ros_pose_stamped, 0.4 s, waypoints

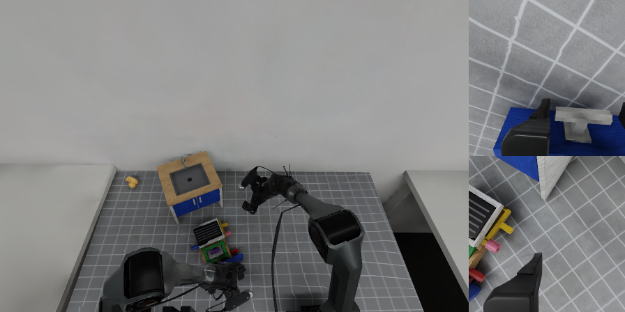R 395 -93 123, 24 35 -91, 82 -58 0, 99. L 129 11 33, 21 10 -97, -43 91 0, 74. Camera -78 -27 965, 63 1 -78, 1 -100 0
right_pose: {position: {x: 0.3950, y: -0.0933, z: 0.1229}, orientation: {x: -0.867, y: -0.449, z: -0.193, w: 0.101}}
right_gripper: {position: 0.0986}
left_pose: {position: {x: 0.1288, y: 0.0106, z: 0.0335}, orientation: {x: -0.216, y: 0.969, z: 0.027, w: 0.115}}
left_gripper: {position: 0.0737}

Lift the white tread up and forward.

right_pose: {position: {x: 0.3949, y: -0.0933, z: 0.1230}, orientation: {x: -0.866, y: -0.450, z: -0.193, w: 0.100}}
right_gripper: {position: 0.0996}
left_pose: {position: {x: 0.1493, y: 0.0158, z: 0.0979}, orientation: {x: -0.243, y: 0.967, z: -0.001, w: 0.081}}
left_gripper: {position: 0.0741}
